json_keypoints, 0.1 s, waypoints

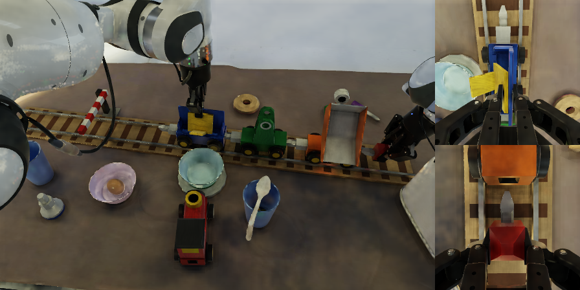R 545 -370 52, 2 30 -95, 100 -8 0, 33. L 594 122 124, -2 0 -100, 99 -10 -2, 16. Camera 9 2 705, 63 8 -77, 9 -100 -3
{"right": {"points": [542.2, -406.1, 166.0, 518.7, -367.4, 51.8, 571.2, -371.8, 51.6]}, "left": {"points": [597.1, 122.2, 243.5, 612.3, 120.1, 123.2, 576.5, 123.6, 124.0]}}

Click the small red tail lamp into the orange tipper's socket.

{"right": {"points": [542.3, -406.1, 166.1, 535.4, -369.0, 51.7, 555.5, -370.9, 51.7]}, "left": {"points": [595.3, 111.6, 246.5, 601.6, 111.3, 126.3, 581.5, 112.8, 126.9]}}
